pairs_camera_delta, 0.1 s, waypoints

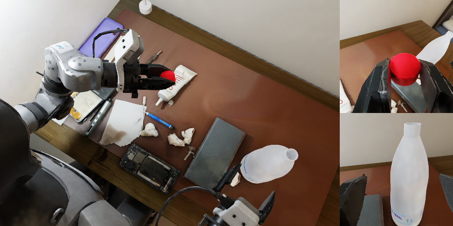R 175 142 540, 65 -69 32, 76 62 -19, 79. L -3 -73 536, 96 0 28, 19 75 -64, 29. Camera 755, 1 -32 -95

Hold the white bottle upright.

R: position x=+10 y=+5 z=-3 rotation rx=-1.2 ry=+0.9 rz=+1.5 grip=+1 | L: position x=+0 y=-4 z=-3 rotation rx=+3.4 ry=-2.6 rz=-1.2 grip=-29
